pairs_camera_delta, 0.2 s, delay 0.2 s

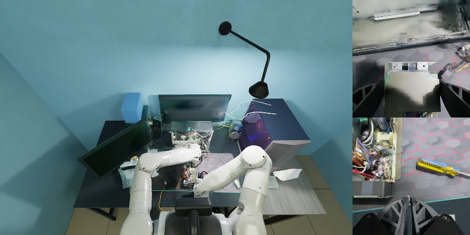R 146 463 1041, 6 33 94, 99 11 -10, 5. L 115 309 1199, 6 35 93, 99 11 -11, 68. Camera 1165, -1 -65 -76

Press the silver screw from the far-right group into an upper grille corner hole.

R: position x=-14 y=+8 z=-7 rotation rx=+0.4 ry=+0.0 rz=+0.0 grip=-5 | L: position x=+0 y=+0 z=+0 grip=-41
